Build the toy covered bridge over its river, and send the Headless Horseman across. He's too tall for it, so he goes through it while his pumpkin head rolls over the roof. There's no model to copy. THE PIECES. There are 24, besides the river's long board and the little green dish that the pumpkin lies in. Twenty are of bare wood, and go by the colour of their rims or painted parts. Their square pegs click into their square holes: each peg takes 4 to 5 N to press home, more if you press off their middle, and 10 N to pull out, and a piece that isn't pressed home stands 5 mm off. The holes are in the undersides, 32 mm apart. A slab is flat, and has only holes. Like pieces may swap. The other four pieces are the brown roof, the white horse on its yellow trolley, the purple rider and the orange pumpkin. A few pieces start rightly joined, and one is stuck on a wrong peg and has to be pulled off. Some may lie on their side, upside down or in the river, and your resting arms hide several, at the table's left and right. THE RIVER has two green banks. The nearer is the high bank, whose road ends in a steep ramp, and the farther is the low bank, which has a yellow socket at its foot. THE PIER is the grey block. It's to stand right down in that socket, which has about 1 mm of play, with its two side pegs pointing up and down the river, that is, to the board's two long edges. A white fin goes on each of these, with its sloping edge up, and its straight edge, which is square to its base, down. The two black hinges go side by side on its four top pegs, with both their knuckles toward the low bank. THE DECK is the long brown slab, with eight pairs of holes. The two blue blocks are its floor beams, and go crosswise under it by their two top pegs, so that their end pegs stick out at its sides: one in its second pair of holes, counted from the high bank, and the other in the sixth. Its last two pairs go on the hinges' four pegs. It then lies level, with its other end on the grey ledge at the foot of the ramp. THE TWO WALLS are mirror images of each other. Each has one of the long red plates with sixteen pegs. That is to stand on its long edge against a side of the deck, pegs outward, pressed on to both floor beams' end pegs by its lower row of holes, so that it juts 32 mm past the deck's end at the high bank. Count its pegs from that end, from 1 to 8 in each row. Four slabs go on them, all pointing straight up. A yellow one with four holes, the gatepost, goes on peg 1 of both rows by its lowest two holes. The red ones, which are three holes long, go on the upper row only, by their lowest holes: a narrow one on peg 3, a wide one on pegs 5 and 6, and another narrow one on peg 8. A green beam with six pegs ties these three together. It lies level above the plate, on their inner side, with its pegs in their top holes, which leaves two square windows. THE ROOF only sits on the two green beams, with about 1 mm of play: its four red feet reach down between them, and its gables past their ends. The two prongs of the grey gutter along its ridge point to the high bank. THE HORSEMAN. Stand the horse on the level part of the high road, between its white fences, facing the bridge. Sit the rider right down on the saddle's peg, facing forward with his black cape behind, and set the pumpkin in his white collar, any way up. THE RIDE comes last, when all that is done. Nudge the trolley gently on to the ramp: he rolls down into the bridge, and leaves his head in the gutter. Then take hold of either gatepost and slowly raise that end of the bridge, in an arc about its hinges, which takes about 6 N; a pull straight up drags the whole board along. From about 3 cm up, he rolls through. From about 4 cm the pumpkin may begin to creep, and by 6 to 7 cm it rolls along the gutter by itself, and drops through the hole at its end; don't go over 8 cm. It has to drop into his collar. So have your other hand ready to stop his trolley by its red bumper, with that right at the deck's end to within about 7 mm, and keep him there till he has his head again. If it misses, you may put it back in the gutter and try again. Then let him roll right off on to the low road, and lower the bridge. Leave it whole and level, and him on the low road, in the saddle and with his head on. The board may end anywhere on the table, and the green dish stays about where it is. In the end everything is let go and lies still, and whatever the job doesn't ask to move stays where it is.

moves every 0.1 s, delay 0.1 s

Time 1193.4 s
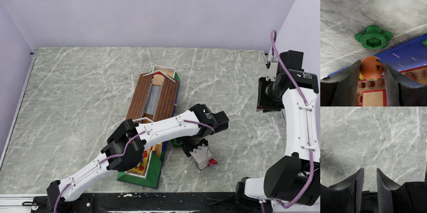C559 R595696363504591542599501488019 L531737354487598516417498445036

L500496498
L500498499
hold
hold
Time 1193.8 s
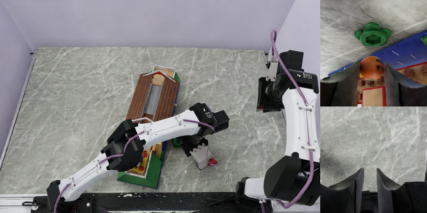C559 R595696363504591542599501488019 L531736353487598515416497445036

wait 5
L503486494499497497490
L506474487498494495490
L508468484495488490490
L507469481493484487490
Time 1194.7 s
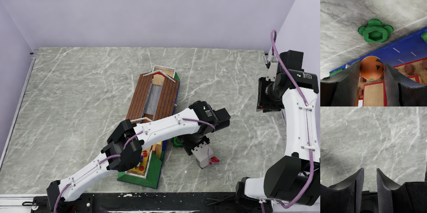C559 R595696363504591542599501488019 L533729353493599515418503443036

L505474477489481485490
L505473476488479483490
L505471477486478481490
L505472477485478481490
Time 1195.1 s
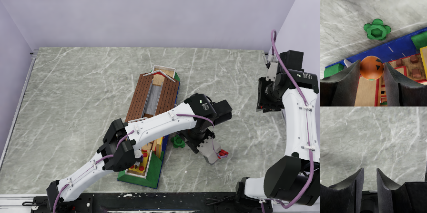C559 R595696363504591542599501488019 L534720347506600506428508431036

L505473478484479480490
L504474479484479480490
L499474477482481480490
L497471476481482480490
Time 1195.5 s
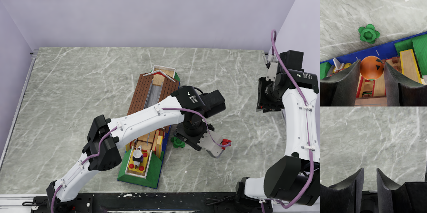C559 R595696363504591542599501488019 L532710341522597496443509418036

L488469474481484481490
L481469474480486482490
L474475475483489486490
L473480478485492489490
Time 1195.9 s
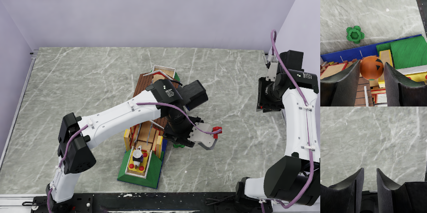C559 R595696363504591542599501488019 L523699334538591485456504410036

L474486481487494492490
L472492483491498497490
L468496483494501501490
L463497483497503505490
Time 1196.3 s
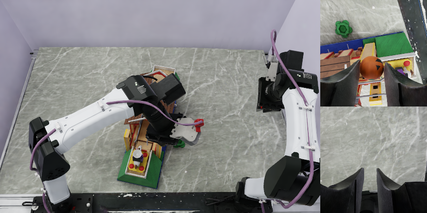C559 R595696363504591542599501488019 L513693329544588482460501408036

L470501485497504505490
L470501487498504505490
L472503490499504505490
L472504490499504505490
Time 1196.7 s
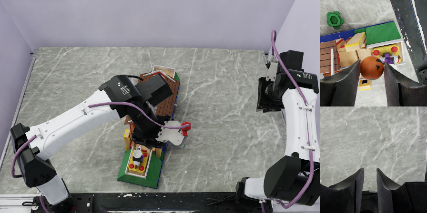C559 R595696363504591542599501488019 L504689325541589480457500410036

L475503492500504504490
L479505494500503504490
L484511497499502504490
L489517498499501504490
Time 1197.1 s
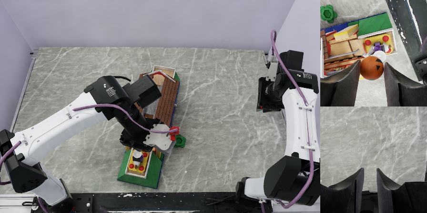C559 R595696363504591542599501488019 L497686322540589480453502412036

L492520500498500504490
L495520500499500503490
L497518502
L499517503
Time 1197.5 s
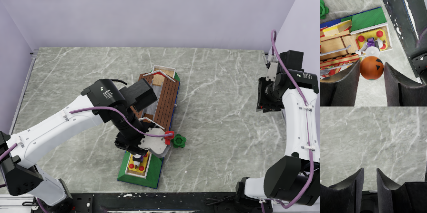C559 R595696363504591542599501488019 L493690320537590479453499412036

L501515504
L503512505
L504511505
L504510505
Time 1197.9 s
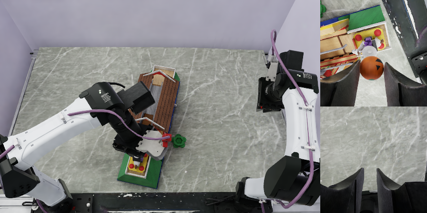C559 R595696363504591542599501488019 L493691320538590479453499412036

L504510505
L503510505
L503509504
L503506503
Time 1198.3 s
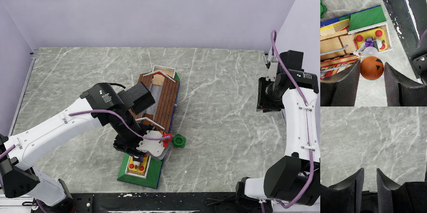C559 R595696363504591542599501488019 L493692321538590479453500412036

L503504502
L502503501
L501503500
L500503500
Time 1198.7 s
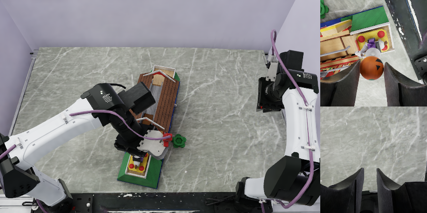C559 R595696363504591542599501488019 L494693321538590480453501412036

L500503500
L499502500
hold
hold
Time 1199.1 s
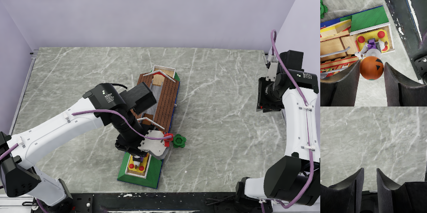C559 R595696363504591542599501488019 L494693322538590480453500412036

hold
L501502498
L502503496
L502506496
L502507498
L503505498
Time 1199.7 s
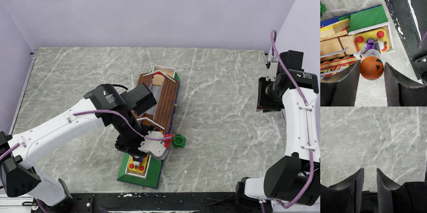C559 R595696363504591542599501488019 L493696321536591479453498412036

L503503499
L504502499
L503503498
L503503498
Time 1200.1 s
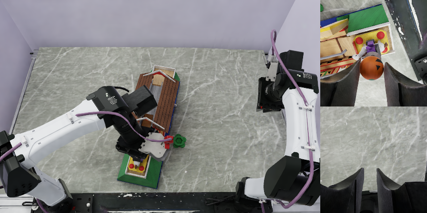C559 R595696363504591542599501488019 L493698322536591479453498412036

L503502498
L501501497
L499500496
L499500496
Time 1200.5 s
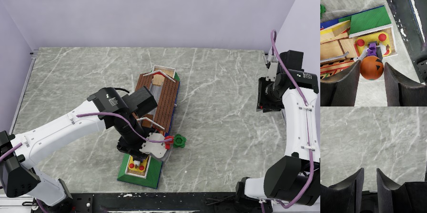C559 R595696363504591542599501488019 L494699322537590480453500412036

L499500495
L499500495
L499500496
L499500496
L499500496
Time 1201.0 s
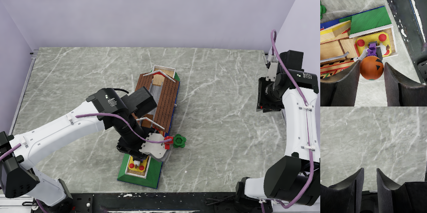C559 R595696363504591542599501488019 L494699322538590480453500412036

L499500497
L499500498
hold
hold
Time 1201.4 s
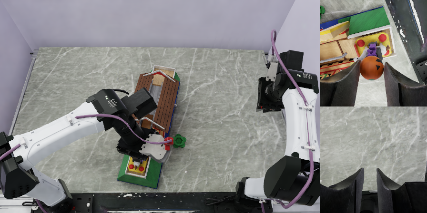C559 R595696363504591542599501488019 L494699321538590480453500412036

hold
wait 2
R488501510504500506481 L499500500499500501514
R476501520508500513481 L499500500499500501509
R474502522509500514489 L499500500499500501508
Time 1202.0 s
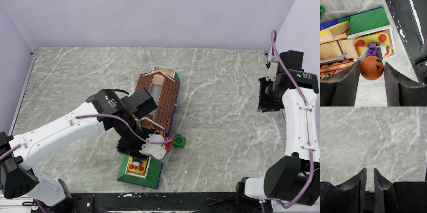C559 R594696363502590543599504487000 L494699321537590479453499411045

R466503528510499519500
R461504532511498522500 L502500501
R465503529510498520500 L502499502
R462505531509497522500 L503500502
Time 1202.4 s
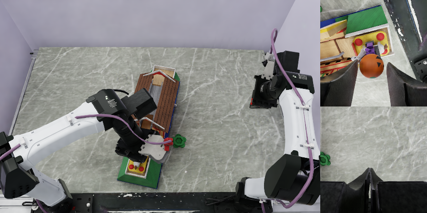C559 R585698369488586549597520488000 L493699321537591479454498411044

R459504532509496524500 L503499502
R465502528508496520500 L502499502
R461503529508495522500 L502498501501500499508
R459502531508495524500 L502497501501500498508
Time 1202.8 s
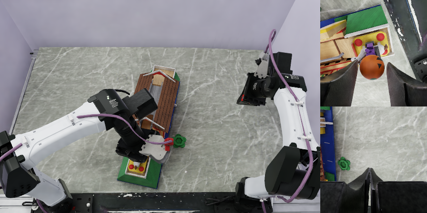C559 R577701375473581552592537491000 L494699321536591478454497411046

R464501527507495520500 L502497501501500498506
R461502528505494522500 L497488501500500500500
R459500529505493523500 L492480501500500501500
R464499524505494520500 L491480501
